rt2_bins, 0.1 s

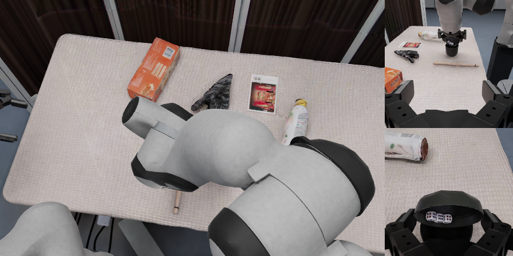R 363 -8 96, 3 -68 -73, -100 -6 1, 80. L 305 500 244, 14 -93 -34, -99 -15 1, 85. Camera -3 -6 1059, 42 9 -90, 21 -98 0

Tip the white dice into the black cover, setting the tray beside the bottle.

0 128 129 128 118 127 128 133 128 128 128 128 128 128 0
